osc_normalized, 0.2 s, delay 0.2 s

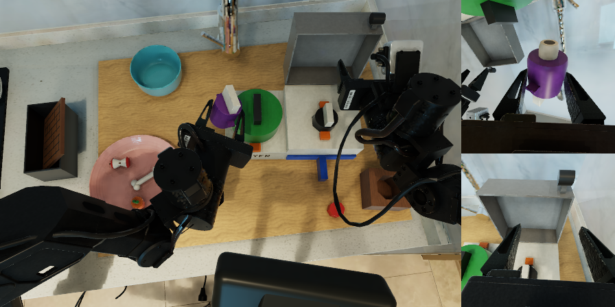R 538 -139 214, 93 12 -35, 14 -99 1, 75. L 434 81 209, 97 -9 -23, 15 96 24, 45. Camera 208 44 702, 30 4 -95, 13 -99 0

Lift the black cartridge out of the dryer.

[-0.137, 0.042, -0.111, -0.011, 0.085, -0.003, -0.62, 0.000, 0.000, 0.000, 0.000, 0.000, 0.000, 1.00]
